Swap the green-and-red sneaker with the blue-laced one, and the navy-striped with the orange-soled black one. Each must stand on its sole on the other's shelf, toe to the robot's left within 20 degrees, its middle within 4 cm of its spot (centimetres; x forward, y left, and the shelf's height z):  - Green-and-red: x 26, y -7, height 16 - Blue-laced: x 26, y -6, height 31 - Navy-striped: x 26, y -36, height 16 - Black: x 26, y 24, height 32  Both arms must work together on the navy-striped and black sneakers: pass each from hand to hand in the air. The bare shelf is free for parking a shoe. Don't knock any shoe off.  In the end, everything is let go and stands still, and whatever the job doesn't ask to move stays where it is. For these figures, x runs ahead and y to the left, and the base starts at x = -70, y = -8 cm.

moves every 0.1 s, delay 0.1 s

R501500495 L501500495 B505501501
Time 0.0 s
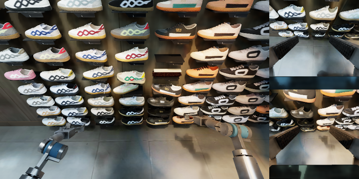C542 R602694394500568573600501500092e605645250 L398707380497569573600501504093e397647236 E500541

R506502489 L503499492 B509503500
R507503487 L504499491 B514504501
R507503487 L504499491 B517505501
R507503488 L503499491 B518506501
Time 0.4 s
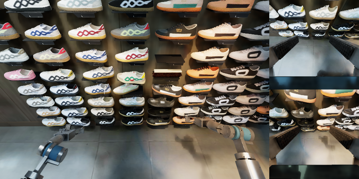C542 R602693391499568574600500501092e606645248 L399708377497569573600501504093e397647233 E500541

R507503487 L503499491 B518506501
R507503487 L503499491 B518506501
R507503487 L503499490 B518506500
R507503487 L504499490 B518506500
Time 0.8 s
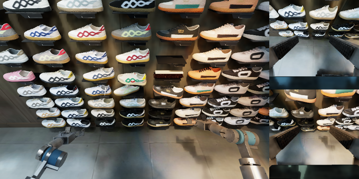C541 R608691385499568574600500501092e612643241 L405705371497569573600501504093e403645227 E500541

R507503487 L504499491 B519506501
R507503488 L503499491 B519506501
R508503488 L503499491 B519506501
R508502487 L503500491 B518506500
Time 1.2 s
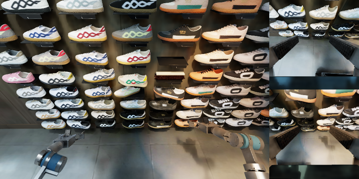C541 R611689382499568574600500501092e616642239 L408703367496569573600501504093e407643224 E500541

R507502487 L503500491 B518506500
R507503487 L503499491 B518506501
R507503487 L503499491 B518507501
R507502488 L503499490 B518507501
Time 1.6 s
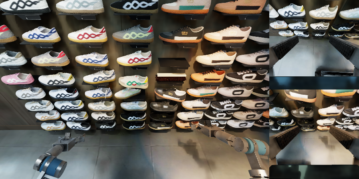C541 R610690379499568574600500501092e614642235 L407704365497569572600501504093e405643222 E500541

R507503488 L503499490 B518507500
R507503487 L503500490 B519506500
R507502487 L504499491 B519506501
R508502487 L503499491 B519506501
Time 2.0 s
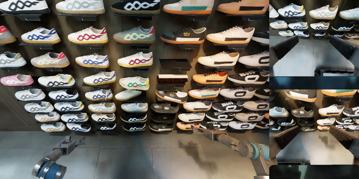C541 R607689376498568573600500503092e614640232 L405703359496569572600501505093e406641215 E500541

R508503487 L503499491 B518506501
R507503488 L503499491 B518506501
R507502488 L503499490 B518506500
R507502487 L503499490 B518506500
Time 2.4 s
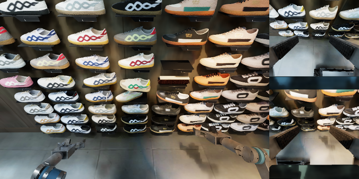C542 R607692366499568573600500501092e612642223 L405706353497569572600501504093e404643209 E500541

R508503487 L503500491 B518506501
R508503487 L503500491 B518506501
R507502488 L503499491 B518506501
R507502488 L503499491 B519506501
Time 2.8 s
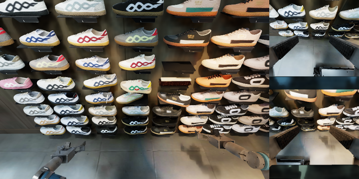C541 R612690365498568573600501502092e619639221 L410704350496569572600501505093e410639206 E500541

R508502487 L503499491 B519506500
R508502487 L503499490 B519506500
R507502487 L503500490 B518506501
R507502488 L503500491 B518506501
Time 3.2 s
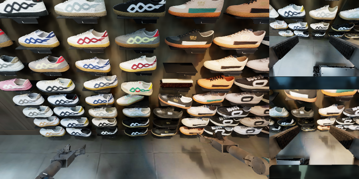C541 R608692359499568573600501501092e613639216 L406705347497569572600501503093e405639204 E500541

R507502488 L503499491 B518506500
R508502487 L503499491 B518507500
R508502487 L503499490 B518507501
R508502487499502500500 L502499490500501500500 B518507501
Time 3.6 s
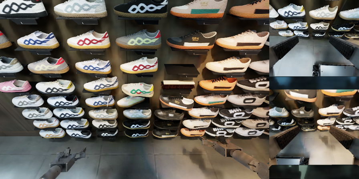C542 R616690354499568573600501500092e621635210 L414704342497569572600501503093e413635199 E500541

R507502488 L502500491 B519506501
R507502488 L503500491 B519506501
R508502487 L503499491 B519506500
R508502487 L503499491 B518506500
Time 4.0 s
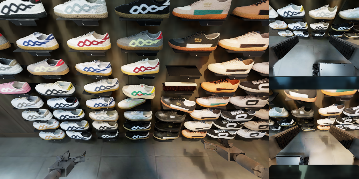C541 R614690347501568573600501498092e615633203 L411703339499569572600501500093e407632196 E500541

R507503487 L503499491 B518506501
R507502488 L503500490 B518506501
R508502488 L502500490 B518506500
R508502487 L502499491 B518506500
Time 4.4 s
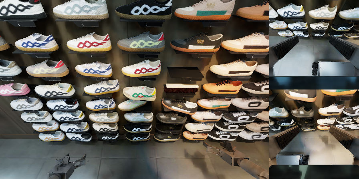C541 R614690345499568573600501500092e619630201 L412704333498569572600501503093e412630190 E500541

R507502487 L503499491 B518506501
R507502487 L503500490 B519506501
R508502487 L503500490 B519506501
R508501487 L503499491 B519506501
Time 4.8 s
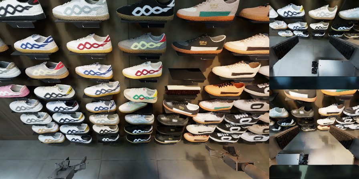C541 R619690340499568573600501500092e624626196 L416703326497569572600501503093e418626184 E500541

R507502487 L502499491 B518506500
R507502488 L502500490 B518506500
R508502488 L503500491 B518506501
R508501487 L503499491 B518506501
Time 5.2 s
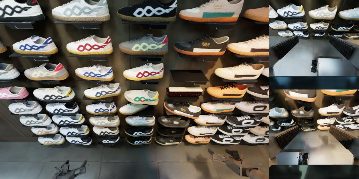C541 R619691335499568573600502499092e623624191 L417705323498569572600501502093e418624182 E500541

R507501487 L503499490 B519507501
R507502487 L502500490 B518507501
R508502487 L502500491 B518507500
R508502487 L503499491 B518506501
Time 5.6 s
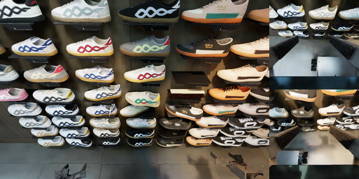C541 R619693331499568573600502499092e623622187 L416707320498569572600501502093e419622179 E500541

R506501493 L501499495 B514504501
R504502497 B509503500
R504501499 B505502500
R504501499
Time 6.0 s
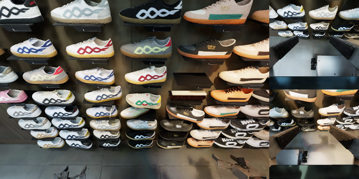C542 R622693333499568573600502500092e627619190 L419707320497569572600501503093e424620180 E500541

R504501499
R504501499
R502501499
hold
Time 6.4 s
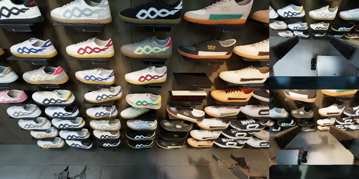C542 R622693333499568573600501500092e627619190 L419706320497569572600501503093e425620180 E500541

hold
L505495506501500500500
L511490512
L520480523503499500493
L528471533505498501493e517510517
L532466538505498501489e510516522
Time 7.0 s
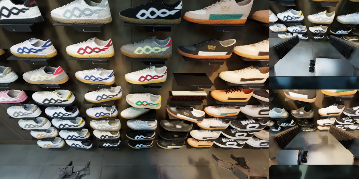C542 R622693333499568573600501500092e627619190 L424702325497567574600500504091e430621182 E500541

L534464541505499501494
L534464542506498500491
L534464542506498501494e498526537
L534463542505499501490e496527544
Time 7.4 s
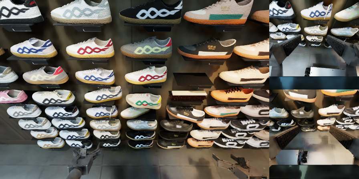C542 R622693333499568573600501500092e627619190 L440685344493560579600500509078e434630196 E500541

L534463541506499502493
L534463542506498501490
L534463541505498501494e498520561
L535461542506499501491e496517567
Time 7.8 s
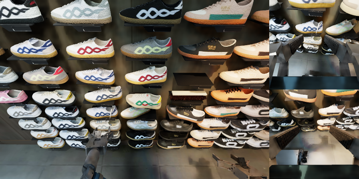C542 R622693333499568573600501500092e627619190 L455670362490554584599501511066e435639217 E500541

L534462542506499501494
L534463542506498501490
L535462542506498501494e499496578
L528467539505499501493e497491573
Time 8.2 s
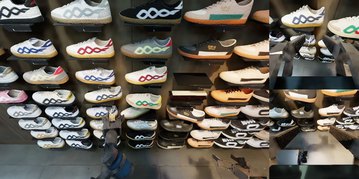C542 R622693333499568573600501500092e627619190 L470655380487547587599501514055e436642244 E500541

L522472536504499501500
L514482525
L506490515e493493528
L502497507e492497517
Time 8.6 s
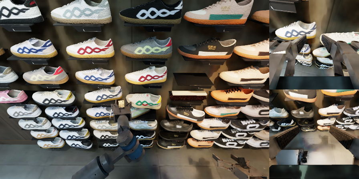C542 R622693333499568573600501500092e627619190 L478646393486543589599501516050e436638266 E500541

L500499502
hold
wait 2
L499498507
L498496514
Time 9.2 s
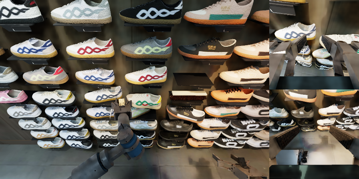C542 R622693333499568573600501500092e627619190 L478645394486542590599501516050e434637270 E500541

L496493526499501500500e490489530
L494491535e487484540
L493494537499500500500
L495499536
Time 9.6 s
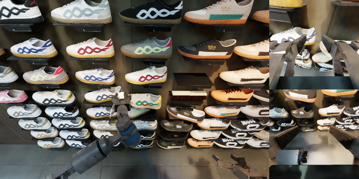C542 R622693333499568573600501500092e627619190 L477643406486544589599501514050e431632282 E500541

L495507531e487485528
L497511527e484485527
L497512523
L499511518
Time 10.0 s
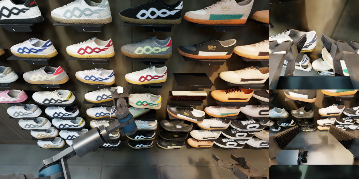C542 R622693333499568573600501500092e627619190 L475647419486545588599501515050e428626292 E500541

L500508512
L500505507e492493511
L500502503500500500460e492495509
L500500501500501500460
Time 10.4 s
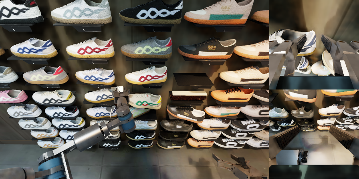C542 R622693333499568573600501500092e627619190 L474650424486544589599501515043e427624296 E500541

L501500500500501500463
L500501500500500500482
L500500500500500500486
L500499500500500500487
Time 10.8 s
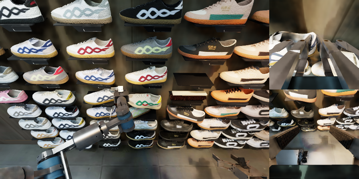C542 R622693333499568573600501500092e627619190 L474649424487544589599500515014e426623297 E500541

L500500500500500500487
L500500500500500500487
L500494500
L500490499500500501490
L499489498
L500489498500500502490
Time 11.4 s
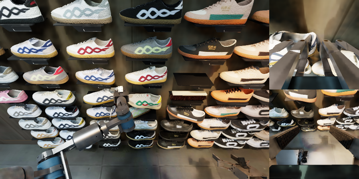C542 R622693333499568573600501500092e627619190 L474649423486545588599501515013e426623297 E500541

L500492499
L500497500e497497504
Le497497504
hold
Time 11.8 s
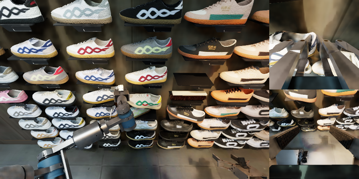C542 R622693333499568573600501500092e627620190 L474647423486545588599502515013e426622298 E500541

hold
hold
R491498504 L500500496
R483497508 L500499492
R466495516 L500500481500502500490
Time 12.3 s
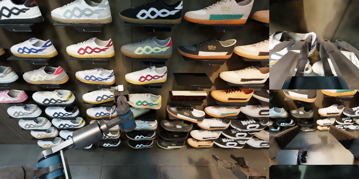C542 R621693334500569573600500500092e624622191 L474647421486545588599502515013e425623297 E500541

R453494521 L500500472500503500490
R445491525 L500502461500506500490
R442491526 L500501453500508500490
R441491527e439522528 L499502449499509500490
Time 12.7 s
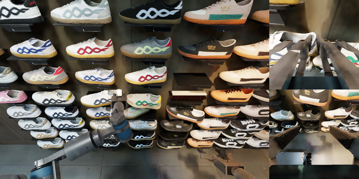C542 R600690342500569573600500500092e607633199 L475645408492544589600502508013e419630290 E500541

R440491527e438516529 L500502448499510499490e481529454
R440491527 L504499456500508494490e492527449
R441491527 L507498464500504488490
R441490527 L513493478501501482490
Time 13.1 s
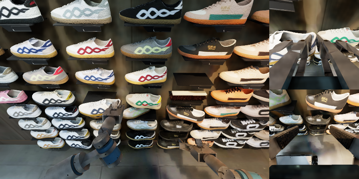C542 R578687352500568573600500500092e584639210 L477646389505545589600498495013e412640274 E500541

R440490526 L518490489501499476490e510511464
R441490526e472500529 L520487494501497474490e516509463
R442491525502500500500e482501530 L521488495501496471490
R448492517508497498500 L522487496501497472490
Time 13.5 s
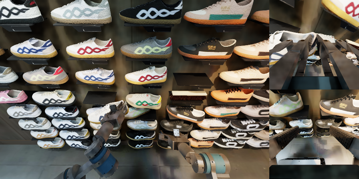C542 R550684364500568573600501499092e566639222 L485640383519537591591459497013e415645259 E500541

R452493508512495498500 L521487496501496472490
R459498495518493499495e524503473 L522486497501496471490
R466500486524491498495e532500462 L522487497501497472490
R467502480526489496493 L521486496501497472490
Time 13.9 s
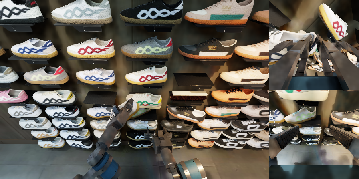C542 R530681366494549587600500506090e567639218 L495634381528525593565424501013e421646248 E500541

R466502479526489496495 L521486496501496472490e513498485
R462503477526489496494 L520487497501496475490e509498494
R470495485521490496500e568526536 L511495499501499488490e503494495
R472489485528489496500e565525552 L510492498501499488490
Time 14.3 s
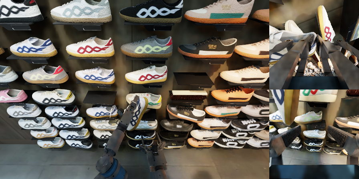C542 R519683359487527595599497514082e574639211 L503628380529512595533405502013e426645242 E500541

R481490489522491496500e544518542 L507494499500498489490e504498499
R491489496512494496500e524509527 L503498499e497500505
R498497500503499498500e511503513 Le497500502
Re506502509 Le499500500
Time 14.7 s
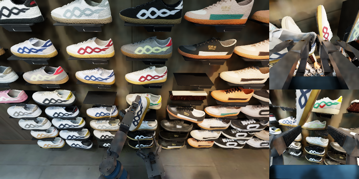C542 R514682356479506598597489521082e591646224 L504627380528509595524403502012e428645241 E500541

Re507501509 Le499499499
Re507501509 Le499499499
Re507501509 Le499500500
Re508501511 Le499499500
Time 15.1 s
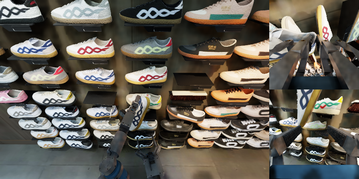C542 R513682356479506598597490521082e592647228 L504627380528509595524403502012e428645241 E500541

Re509501512 Le500499499
Re510501513 Le499499499
Re510501514 Le499500500
R495500497504498499500 L503498500500500496490
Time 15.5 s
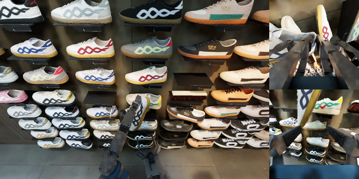C542 R513682356479506598597490521082e594647231 L504627380529509595523403502012e428645241 E500541

R496501497504498499500e505501516 L503498499500500496490e498500503
Re507500515 Le497500503
Re508500516 Le499500501
Re507500516 Le500499500
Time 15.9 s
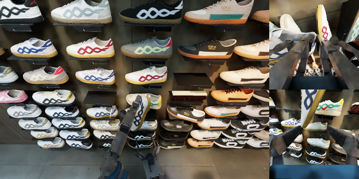C542 R512682355478502597597489523082e596648236 L505627380529508595520402502012e427645242 E500541

Re507500516 Le500499500
Re507499517 Le500499500
Re507499517 Le500499500
hold
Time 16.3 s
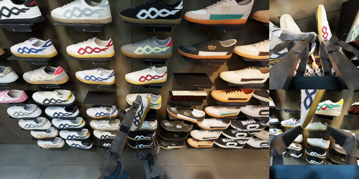C542 R512682355478502597597489522082e598648241 L505627380529508595520402502012e427645242 E500541

hold
hold
hold
hold
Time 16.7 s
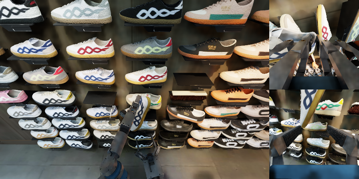C542 R512682355478503597597488522082e599648243 L505627380529508595520402502011e427645242 E500541

hold
hold
hold
hold
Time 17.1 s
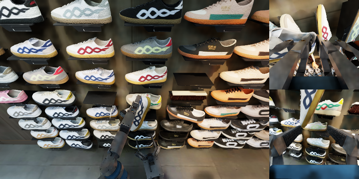C542 R512682355478503597597488522082e599648243 L505627380529508595520402502011e427645242 E500541

R498500502500500502500 L505500501
R497500503500500503500 L511500500
R496501506500501504500e487500492 L519499500e504498516
R494502509500501507500e482500492 L525499500e506497521
R493503510500500507500 L520497500
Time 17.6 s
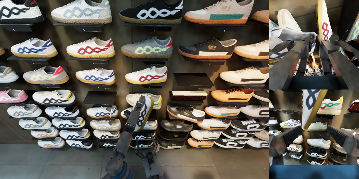C542 R512683357479501598598494521082e596648243 L511627380529509595520402503011e429645245 E500541

R493502512500500507500 L514498500
R493501517501501505492e480499503 L507499500
R493500521501501503492e478498501 Le496500508
R494499523500500501491 Le494500509
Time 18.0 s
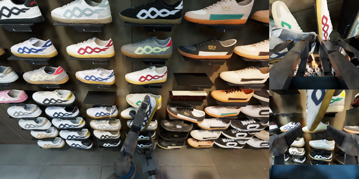C542 R509684364479499598598503521077e589648245 L516627380529508595520402503011e432644248 E500541

R494499522
R497499516
R498499509e488498494
R499499504500500500460e490499490
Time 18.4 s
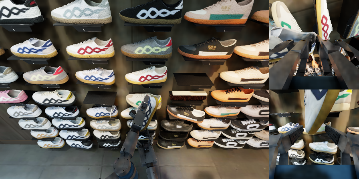C542 R507683372479499598598503521070e585647248 L516627380529508595520402502011e430644250 E500541

R500500499500500500460
R500500499500500500460
R500500500500500500461
R500500500500500500462
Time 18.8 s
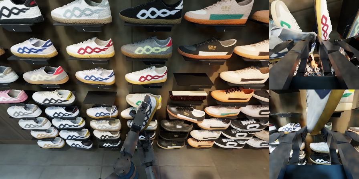C542 R506683372478499598598503522039e582647246 L516627380529508595519402502011e430644250 E500541

R500500500500500500462
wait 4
L500499500500500500527
L500500500500500500527
L500499500500500499521
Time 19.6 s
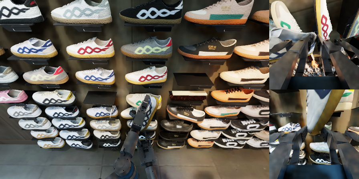C542 R506684372479499598598504521039e582647246 L516626380529508595520402502024e430644250 E500541

L500500500500500499505
hold
hold
hold
